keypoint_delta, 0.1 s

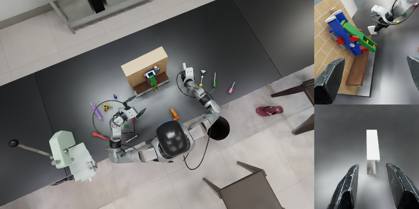R 181 1148 482, -13 50 86, 99 0 15, 36. L -104 992 230, 71 21 67, 56 41 -72, 81. Camera 1189, -1 98 22, 100 1 0

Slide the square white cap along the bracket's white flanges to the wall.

R500506505503499502494500501 L500500500502502497497498503
